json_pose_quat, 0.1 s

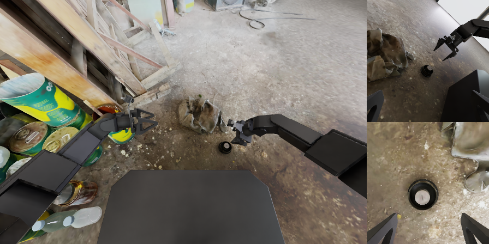R 489 -249 164, 10 32 -94, 95 -31 0, 74. L 499 159 323, 25 -93 -26, -75 -35 56, 99. Base. Camera 217 26 785, 50 0 -86, 0 -100 0
{"right": {"position": [0.489, -0.249, 0.164], "rotation": [0.103, -0.798, -0.578, -0.140], "gripper": 0.074}, "left": {"position": [0.499, 0.159, 0.323], "rotation": [0.500, 0.745, -0.272, 0.349], "gripper": 0.099}, "base": [0.000, 0.000, 0.000]}

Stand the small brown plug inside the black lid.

{"done": true}
